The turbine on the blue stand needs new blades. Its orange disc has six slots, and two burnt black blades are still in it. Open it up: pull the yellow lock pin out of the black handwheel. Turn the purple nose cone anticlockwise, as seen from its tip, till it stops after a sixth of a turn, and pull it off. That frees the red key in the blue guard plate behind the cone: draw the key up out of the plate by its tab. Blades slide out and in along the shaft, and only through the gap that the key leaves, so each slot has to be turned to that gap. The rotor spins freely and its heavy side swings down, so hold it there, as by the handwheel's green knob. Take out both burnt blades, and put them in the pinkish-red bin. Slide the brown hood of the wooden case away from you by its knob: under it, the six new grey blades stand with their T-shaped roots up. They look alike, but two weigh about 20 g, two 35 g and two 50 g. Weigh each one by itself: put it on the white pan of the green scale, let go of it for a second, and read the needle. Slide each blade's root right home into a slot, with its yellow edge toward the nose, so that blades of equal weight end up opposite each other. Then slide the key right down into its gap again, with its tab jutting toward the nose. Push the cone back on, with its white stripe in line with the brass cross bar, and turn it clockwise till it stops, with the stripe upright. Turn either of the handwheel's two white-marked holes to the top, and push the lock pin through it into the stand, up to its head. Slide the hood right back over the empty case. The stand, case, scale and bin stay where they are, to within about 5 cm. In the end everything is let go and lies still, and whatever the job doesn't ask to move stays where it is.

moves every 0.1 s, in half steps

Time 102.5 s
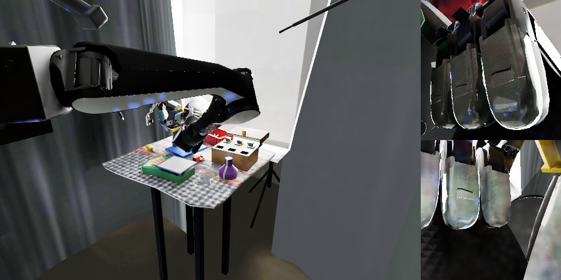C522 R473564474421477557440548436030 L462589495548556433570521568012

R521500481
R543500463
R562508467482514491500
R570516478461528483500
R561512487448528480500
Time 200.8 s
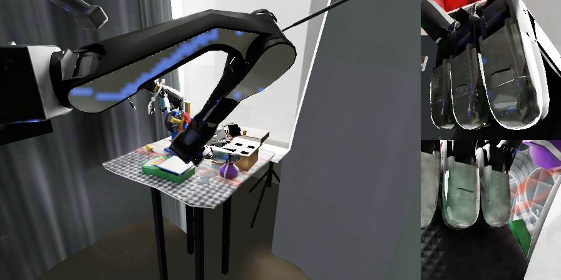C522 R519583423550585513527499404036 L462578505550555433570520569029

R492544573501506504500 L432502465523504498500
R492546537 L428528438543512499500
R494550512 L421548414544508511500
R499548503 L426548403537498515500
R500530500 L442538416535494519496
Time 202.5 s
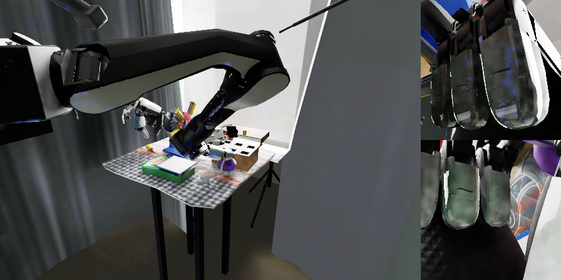C522 R516584431537592513520505402021 L441590483537585464569501572030

R493360525529524560490
R494356526532528563490
R482378541531528566490
R467400562532528568490
R452444582532526568490
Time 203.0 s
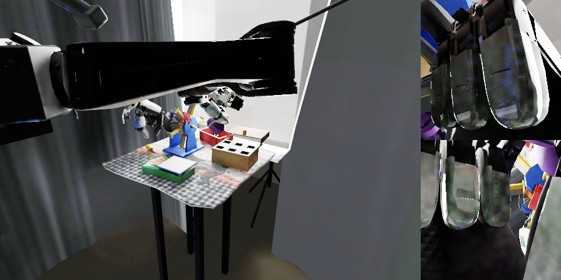C522 R511557441487593534484532407021 L441590483537585464569501572030

R441480594531526566490
R453536579526526565490
R463574562526524565490
R481606540523524562490
R493622525521526558490
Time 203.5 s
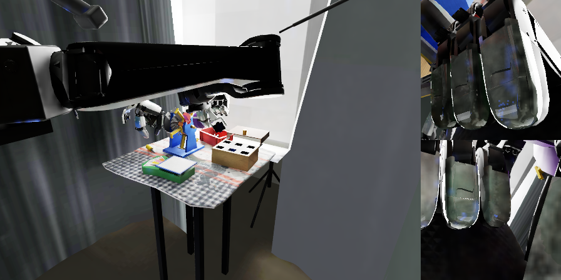C522 R500570457447557563443531424021 L441590483537585464569501572030

R492590520511518536490
R489554520502510513490
R483514521503502505490
R488504511
R497500502
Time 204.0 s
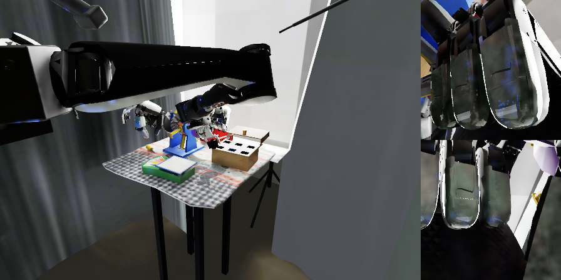C522 R497580461445549567435525428021 L441590483537585464569501572030

hold
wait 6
R497500507500496500490
R495500511503490501490
R494502512503488501490
R494502512500490500490
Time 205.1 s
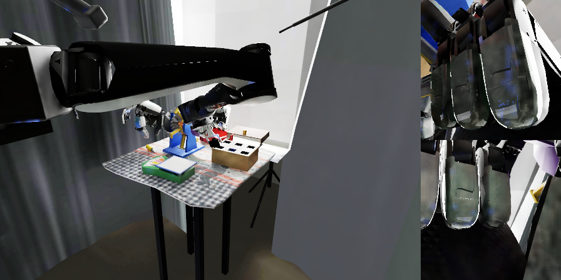C522 R497579463441548565439527425021 L441590483537585464569501572030

R495500513500492500490
R493498515502490499490
R489498512500494500490
R488498511
R484498511
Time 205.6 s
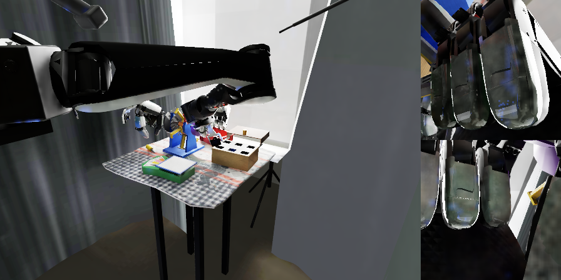C522 R497579465439548563442527423021 L441590483537585464569501572030

R486498507
R492500503
hold
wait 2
R493500505
R491500508
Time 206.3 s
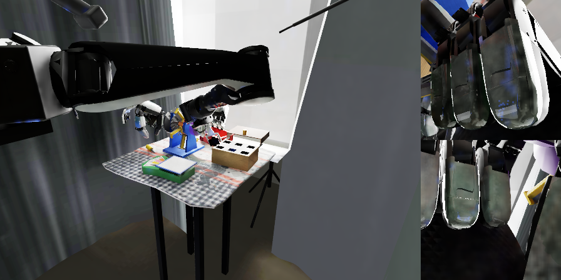C522 R495579466439548563442527423021 L441590483537585464569501572030

R487500509
R485498510
R485498510
R485498510
R490500507
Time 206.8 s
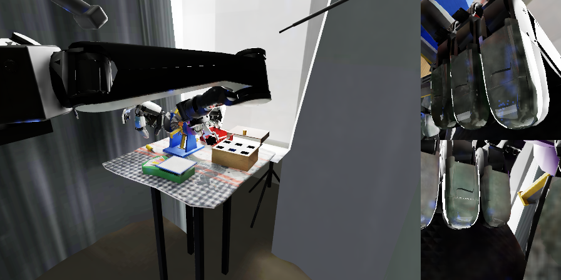C522 R493579468439548563442527423021 L441590483537585464569501572030

R493500505
hold
hold
hold
R498500501483502514490
R497500499465502527490
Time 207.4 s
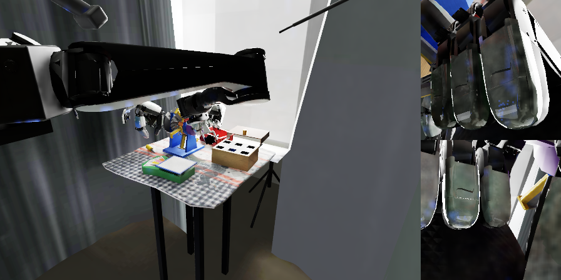C522 R492580468438549561441522423021 L441590483537585464569501572030

R497494502461500532490
R498492504462498533490
R499494506462500533490
R502496506462502533490
R500496507461502535490
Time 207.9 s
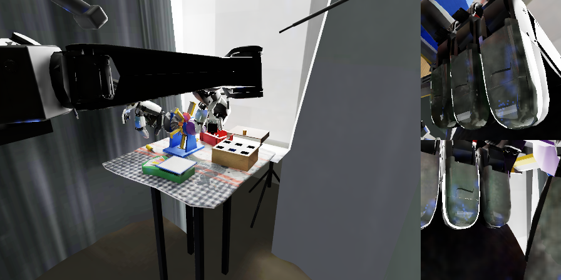C522 R492579467423549540443472423021 L441590483537585464569501572030

R497496507461504535490
R498496508460506533490
R500498507458504531490
R500496507458506531490
R500498507457506532490
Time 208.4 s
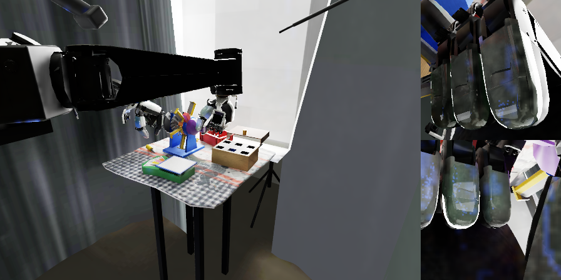C522 R492579466411538524456434440021 L441590483537585464569501572029

R498498508473506521490
R497498509490506510490
R497500507498504504490
R498500504
R501500504
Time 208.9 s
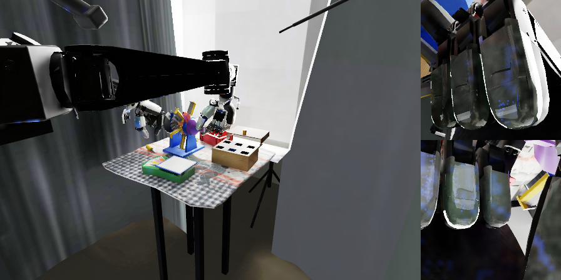C522 R492579466409535521460426447021 L441590483537585464569501572029

R501500504
R501500504
R501500504
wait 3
R501500502502502499525
R501498502502502499525
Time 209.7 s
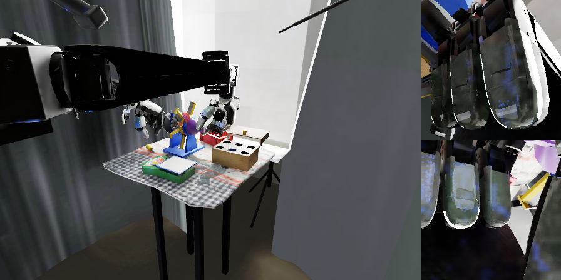C522 R492579467409534523459426447025 L441590483537585464569501572029

R499498503502500499518
R497500492497496499512
R498502490496498501508
R498502494497500499506
R501502497498498501505
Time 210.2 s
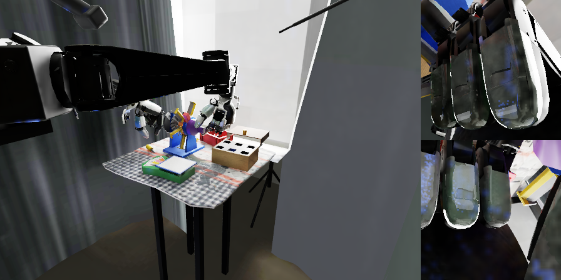C522 R491578468409534523459426446035 L441590483537585464569501572029

R499500498498498501505
R500500500500502500505
R519494485500500500505 L491524484511500512500
R540486470 L484550470520500522500
R556476476501496484500 L489556466513502515500
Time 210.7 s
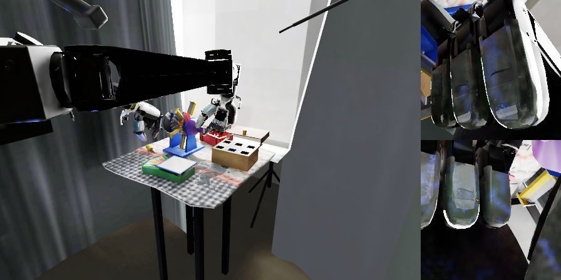C522 R495577464409535521459426446036 L438594482531591473567499574029

R565470484503490469496 L501550470502504506500
R564464504506478452493 L498546490
R561466521507470439495 L497544499
R563480527507468432500 L497530502
R563494527504466432500 L498514501
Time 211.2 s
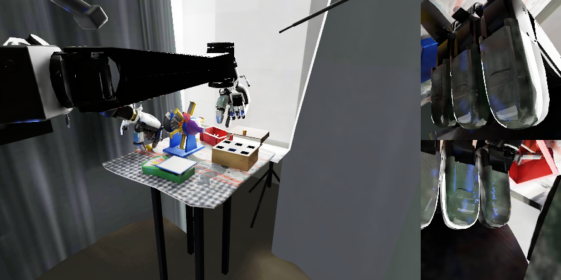C522 R515571466435575508440455434035 L438604479528592472568501573029

R568502524504466432500 L500504500500500500472
R572506523504468432500 L501500502500500500472
R566518522504466432500 L501500502500500500485
R561532521504466432500 L501500502500500500489
R544542514501472448500 L500500500500500500489
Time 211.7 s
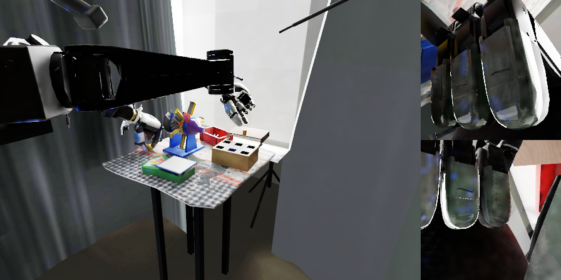C522 R532572472485599501443492418034 L438604480529592473568500573015

R527548508498480465500 L502500499500500500489
R512546504497490482500 L499472503
R503546501498496494500 L501442504
R500530500 L507432517497506485490
R498512501 L511438526495514472490
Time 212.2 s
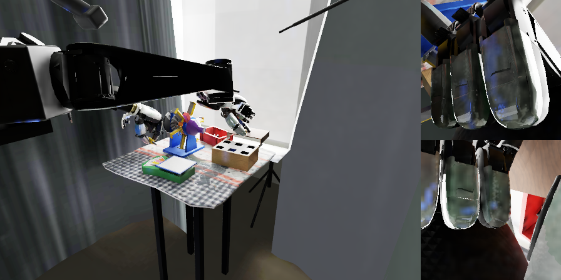C522 R536582472501600500450500413034 L441594480535589469571497570015

R500502500500500500468 L502450538495516479490
R502502499500502500468 L493456549495514489490
R502502499500502500483 L501454548491508494490
R502502499500500500490 L504456548492504498490
R502502499500500500490 L511454544485496493490
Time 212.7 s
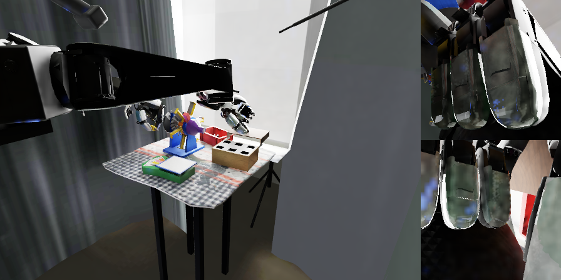C522 R536583472501600500450500414014 L442583489539582459577496564015

R500502500500500500490 L505472528491494494490
L502490513
hold
hold
hold
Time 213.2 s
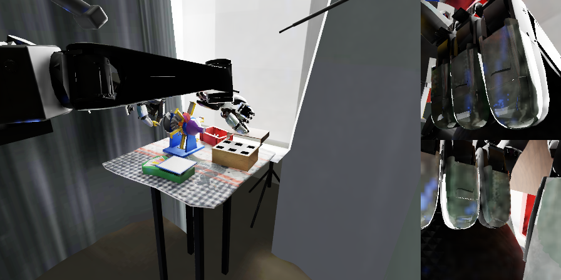C522 R536583472501600500450500414014 L442581492542580458575496566015

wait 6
L502492503498500501490
L505484511494500502490
L509480516494496502490
L508478522495492503490
L509478516499490506490
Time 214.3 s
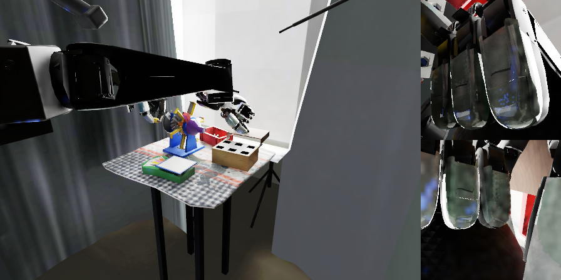C522 R536583472501600500450500414014 L444577494543577454572502569015

L512478511499488506490
L512478511503484505490
L512478511506478501490
L513484501507486500490
L513492494506496501490
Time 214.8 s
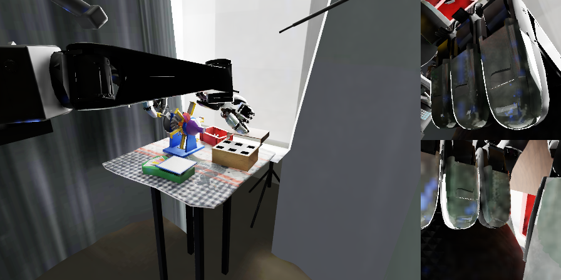C522 R536583472501600500450500414014 L446572497549579462560501580015

L512496489503498501490
L508498494
L504498495
hold
hold
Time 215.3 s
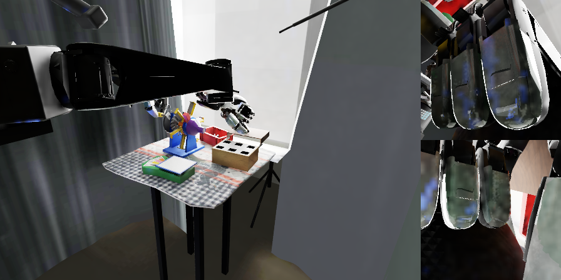C522 R536583472501600500450500414014 L448572496549579463559501580015

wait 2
L507500495
L510502493
L513502491501502502490
L512502489
L514500488
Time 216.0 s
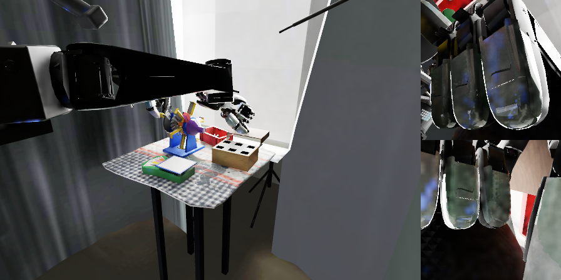C522 R536583472501600500450500414014 L450572494548580464560501580015

L512500489
L508500494
hold
hold
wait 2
L502496506
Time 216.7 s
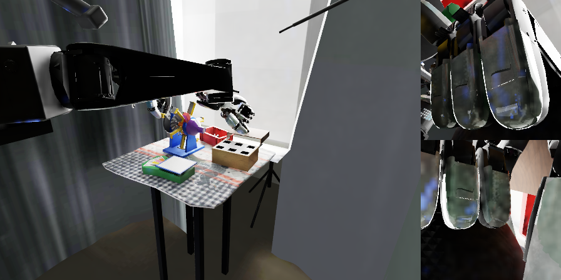C522 R536583472501600500450500414014 L451572493548580463560501580015

L504494509
L508492512
L507494514
L509494513
L508496512
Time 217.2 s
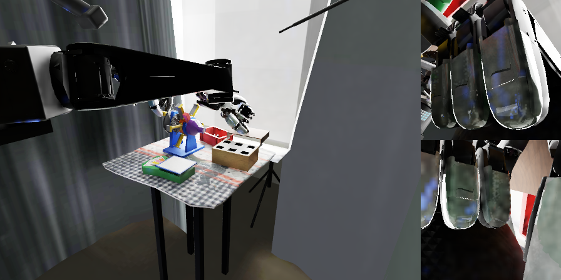C522 R536583472501600500450500414014 L453570495548580463560500580015

L508496512
L507498514501498502490
L506498513
L508498502
L510500493
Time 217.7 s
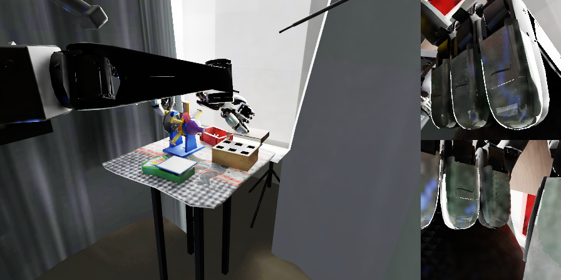C522 R536583472501600500450500414014 L454570497548580464559501580015

L510500490
L509500492
L509500489
L511502488
L514500488
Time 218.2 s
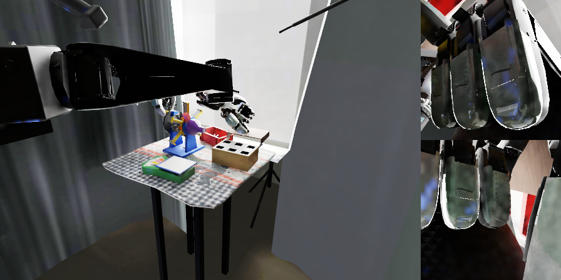C522 R536583472501600500450500414014 L455570496548581465558501581015

L517500486
L500500500500500500490
L500500500
hold
hold
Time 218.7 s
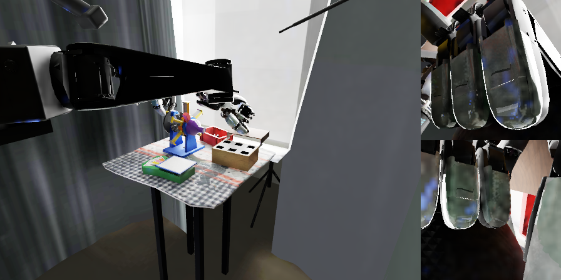C522 R536583472501600500450500414014 L455570496547581466558501581015

hold
L504500495
L507500493503500501490
L512500489
L516500484
L500500500500500500490
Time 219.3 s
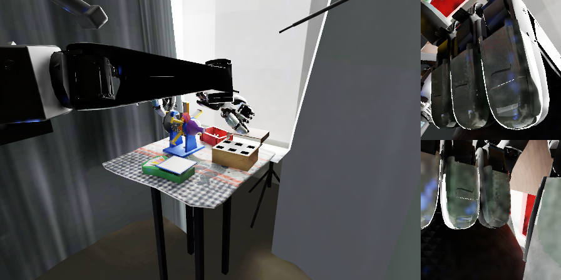C522 R536583472501600500450500414014 L455571496547582467557500582015

L500500500
hold
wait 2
L500500500
L503500498
L505500497
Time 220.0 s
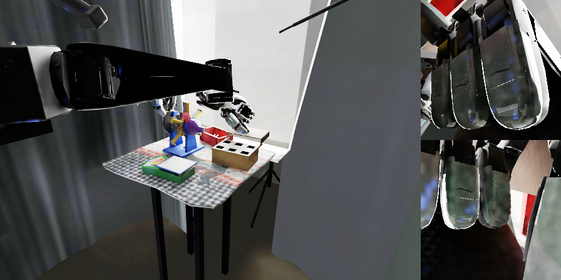C522 R536583472501600500450500414014 L456570495547582467557500582015

L504502495
L503500498
hold
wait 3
L505500497
L507500493
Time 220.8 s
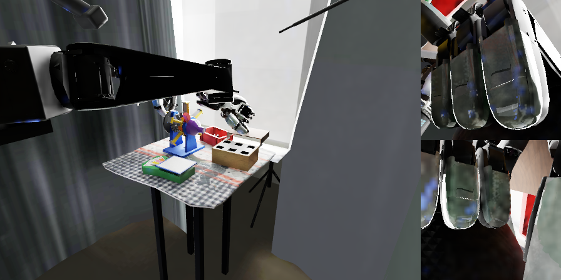C522 R536583472501600500450500414014 L456571495547582467557501582015

L510500490
L515500490
L518500487
L500500500500500500490
L500500500
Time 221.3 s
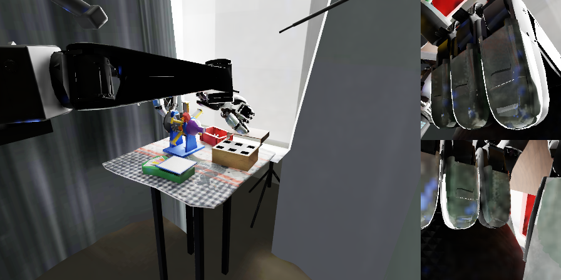C522 R536583472501600500450500414014 L457570494547582468556500583015

hold
hold
hold
L500502500500504500490
L498502501500508500490
L503500501500506500490
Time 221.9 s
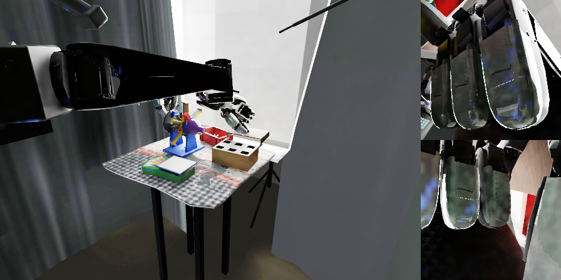C522 R536583472501600500450500414014 L457570494546582467559500581015

L507500495
L509500492
L510500490
L510500490
L512500489
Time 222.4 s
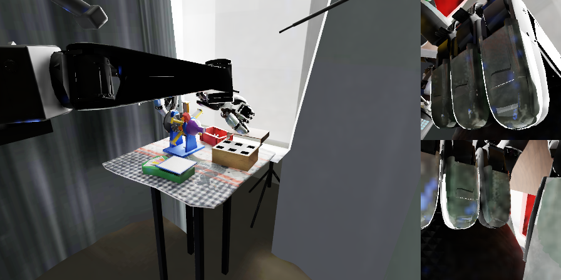C522 R536583472501600500450500414014 L458570494546583467558500581015

L512500489
L500500500500500500490
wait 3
L501500497
L499498496
L503498493
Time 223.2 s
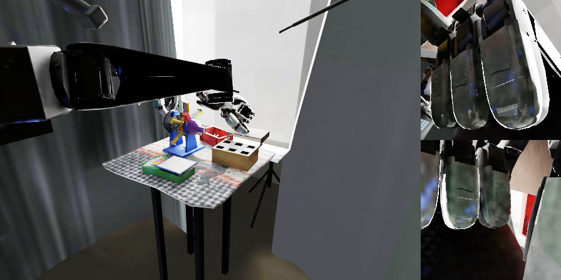C522 R536583472501600500450500414014 L458570494546583468558500582015

L505500494
L505500494
L509500492
L504502492
L504502492
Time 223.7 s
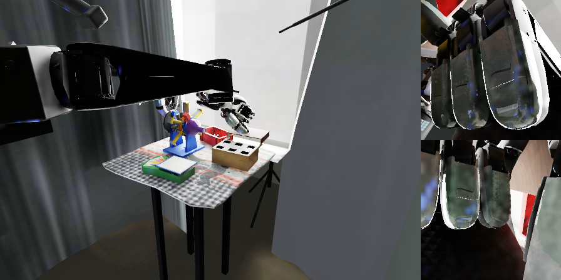C522 R536583472501600500450500414014 L458570494546583468557500582015

L505500494
L505500494
L505500494
L505500494
L505500494
L504500495
L504500495
L504500495
L502500496
L502500496
L502500496
L502500496
L502500496
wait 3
L501500497500500500526
L501500497500500500526
L502500499500500500519
L500498500500500500512
